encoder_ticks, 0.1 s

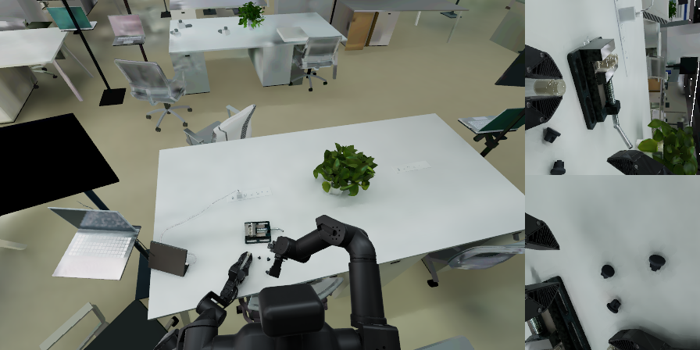R joints -110 -7 146 -106 -9 28 25, 484 -23 75, 41 7 -91, 28 94 20, 39. L joints -3 33 -45 -79 27 -21 8, 472 114 15, 88 -43 -21, -44 -90 0, 21. Camera -50 78 1301, 65 -3 -76, -3 -100 2
791,1965,3712,843,1951,2369,2332,39,2013,2419,1536,1149,2359,1810,2139,21

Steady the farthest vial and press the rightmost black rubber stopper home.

738,2038,3798,892,2138,2183,2328,40,2013,2419,1536,1149,2358,1811,2139,0
